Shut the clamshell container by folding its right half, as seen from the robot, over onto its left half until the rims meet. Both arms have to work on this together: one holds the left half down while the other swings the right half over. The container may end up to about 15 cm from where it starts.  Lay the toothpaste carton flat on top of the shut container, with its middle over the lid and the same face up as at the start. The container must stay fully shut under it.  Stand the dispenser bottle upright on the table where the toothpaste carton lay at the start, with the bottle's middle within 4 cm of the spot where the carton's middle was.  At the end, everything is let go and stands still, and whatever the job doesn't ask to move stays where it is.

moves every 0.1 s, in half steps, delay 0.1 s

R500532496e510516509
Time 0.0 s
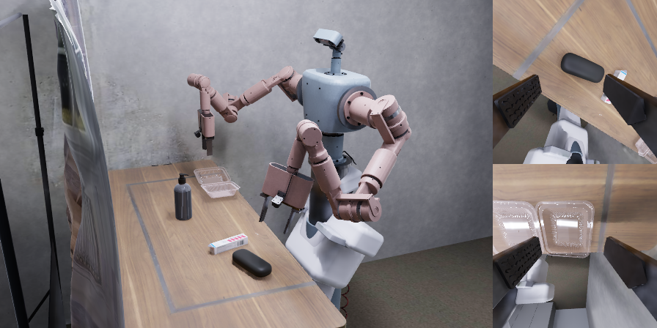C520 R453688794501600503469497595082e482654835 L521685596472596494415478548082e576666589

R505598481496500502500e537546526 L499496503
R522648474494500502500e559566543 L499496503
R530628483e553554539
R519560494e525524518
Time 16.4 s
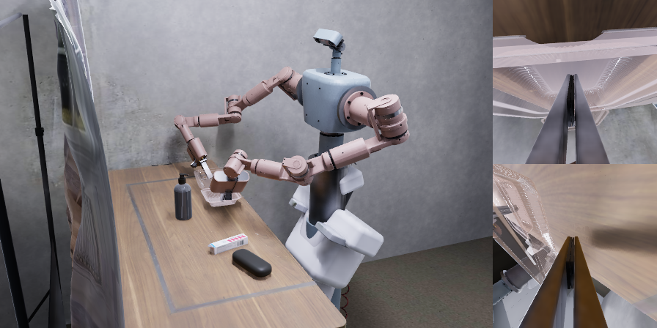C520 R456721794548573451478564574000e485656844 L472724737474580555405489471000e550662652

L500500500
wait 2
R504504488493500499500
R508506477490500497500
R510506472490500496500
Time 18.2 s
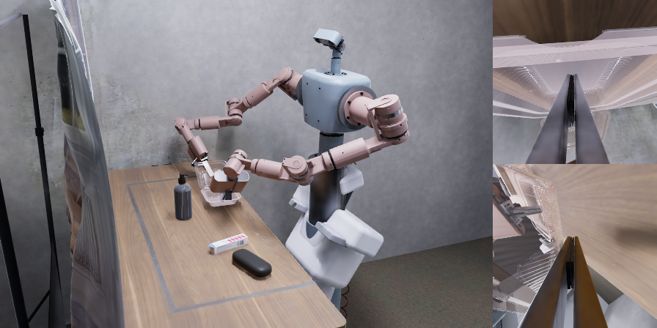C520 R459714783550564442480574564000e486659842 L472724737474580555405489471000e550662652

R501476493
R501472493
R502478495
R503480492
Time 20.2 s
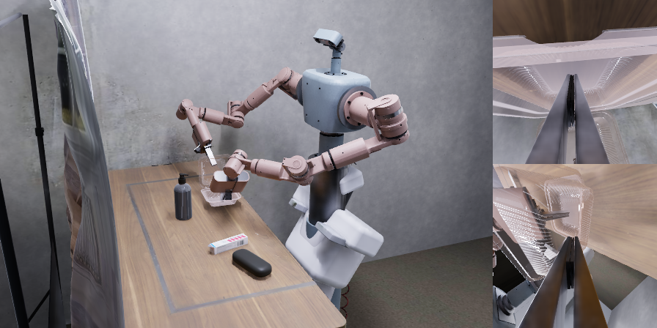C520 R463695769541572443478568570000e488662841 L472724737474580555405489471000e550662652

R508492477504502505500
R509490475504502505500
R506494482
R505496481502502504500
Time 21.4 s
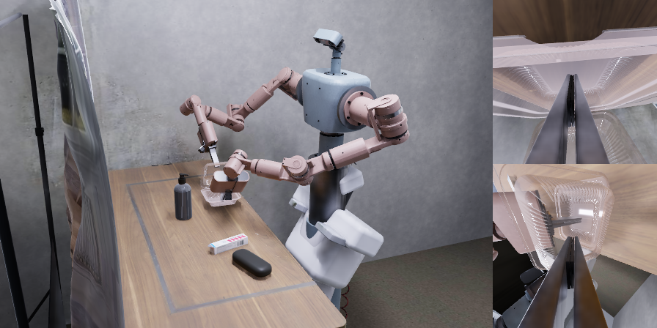C520 R467692756532578446476561575000e489665834 L472725737474580555405489471000e550662652

R507502475502504506500 L502498495
R507504475502502506500 L502496495
R506504478502502504500 L503488490
R507504480502502504500 L505480487
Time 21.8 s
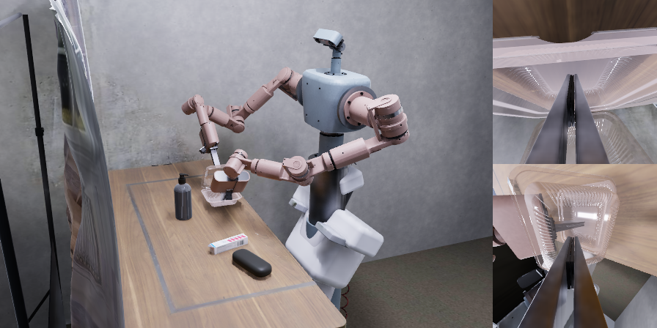C520 R468693751528580447476559577000e489665832 L473724737475580554405489471000e550662650

R506504482502500504500 L506476482
R504504488502500504500 L505482485
R503502490 L505484485
R503502490501502502500 L506480482
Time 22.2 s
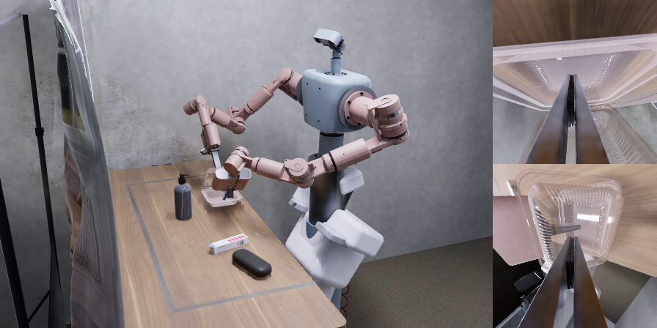C520 R469693749526581448475558578000e490666830 L474720734475580554405489471000e550663646

R504504490 L505478481
R503502490503500501500 L505478481
R503502490 L507478480
R501502493 L505484485e496496474
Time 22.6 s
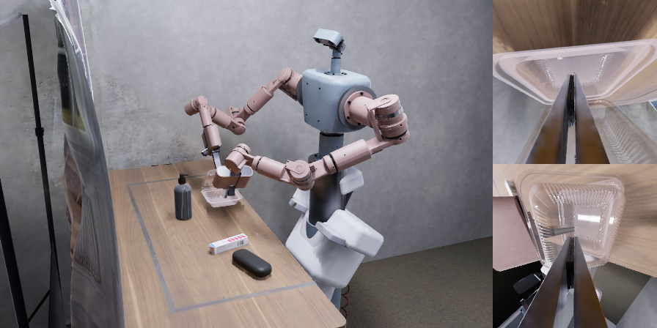C520 R470694746525582448475557578000e490667829 L476716730475580554405490471000e550663642

R502502495501502502500 L504486483e495494472
R502504495 L505484481
R501504493 L505482476
R501504493 L507482475
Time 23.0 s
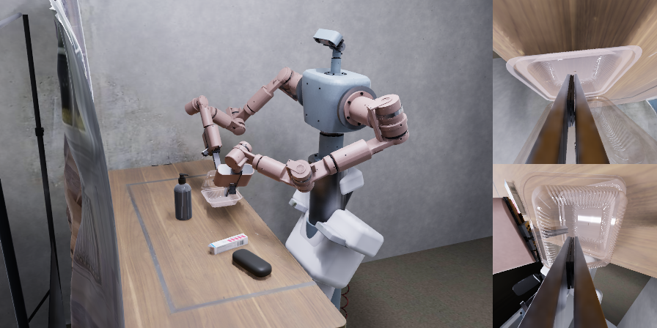C520 R470694745524582449475556579000e490667828 L477713726475580554405490471000e550663637

R501502493501500502500 L508482477
R501502493 L508482477
R501504493 L506482478
R501504493501502502500 L505482476
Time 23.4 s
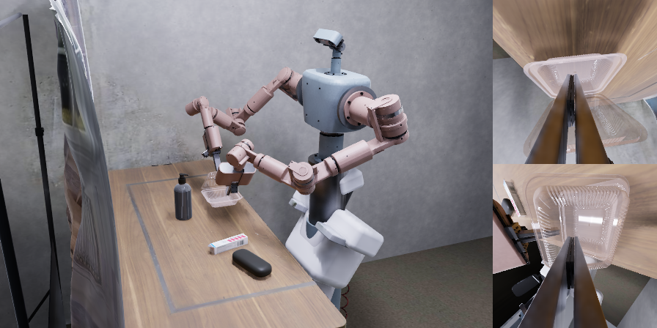C520 R470695744523583449475556579000e490667827 L479709721475580554405490471000e550663632

R503504492 L507482475
R503504492501500502500 L507482475
R502502495 L505488485
R501504493501500502500e497496503 L505488485
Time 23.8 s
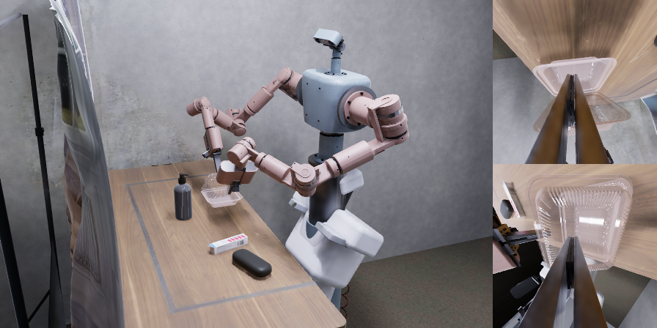C520 R471696743522583449475555580000e490668826 L480706718475580554405490471000e550663629

R502508488503502503500e499498503 L505486481
R504508488 L505482476
R504508488502502504500 L506484478e499492472
R505510485502502506500 L504490488
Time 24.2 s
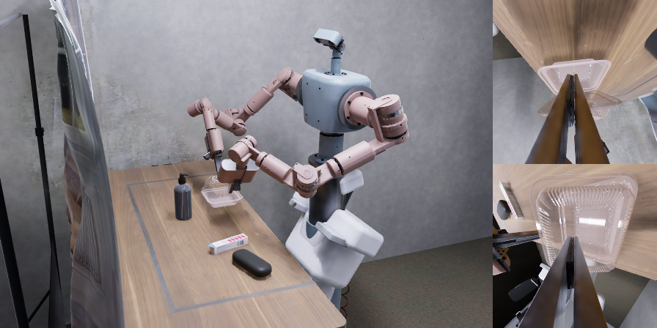C520 R471697740519585450475553581000e491668826 L482703714475580554405490471000e551662626

R506514482 L501496493
R505512487502502504500
R504512490 L499498498
R504512488503502503500 L501498497
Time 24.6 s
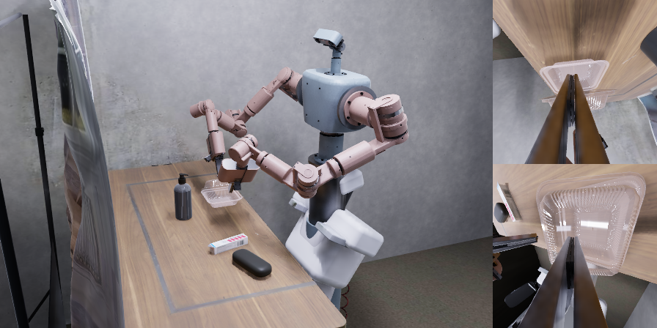C520 R472700737516586451475551582000e492669824 L482703713475580554405490471000e550662624

R504512488 L501496497
R503508492 L501496497
R502508495e499498507
R501510493e499498507
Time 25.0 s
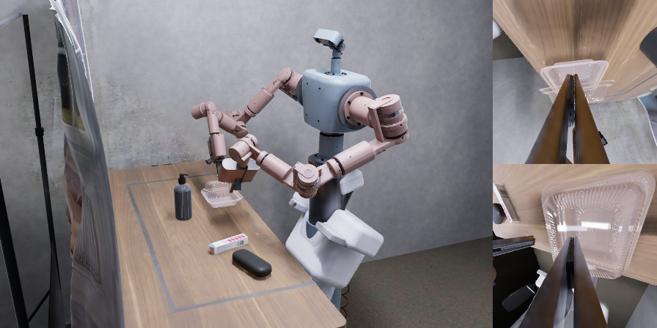C520 R473702735515586452475550583000e492669823 L482703712475580554405490471000e550662623

R502510495
R500510496
R500508496
R502506495
